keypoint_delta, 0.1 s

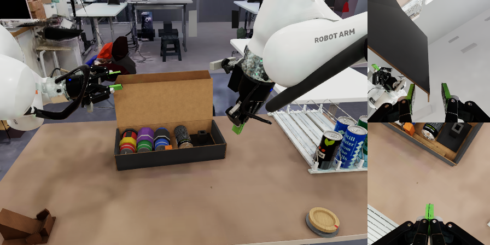R 140 361 570, -16 97 19, 77 0 64, 0. L -218 328 815, 99 -11 12, -16 -50 85, 45. Camera 564, 0 52 86, 100 0 0

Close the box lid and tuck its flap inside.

R499500499502500502495500497 L500500500501502496499498504
